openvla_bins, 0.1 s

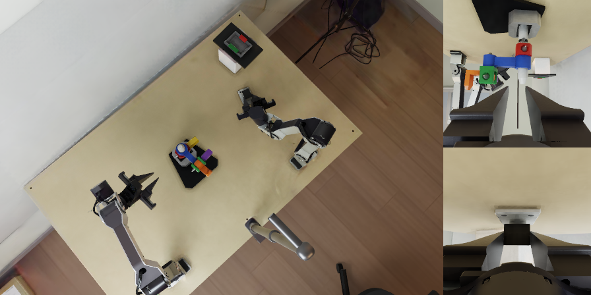R 114 -211 1529, -34 -69 64, -92 38 -7, 32. L -241 106 1286, 60 -51 62, -72 -68 14, 23. Camera 1495, 0 -19 -98

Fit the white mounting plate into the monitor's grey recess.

128 128 127 128 128 128 49 128 128 128 128 128 128 69
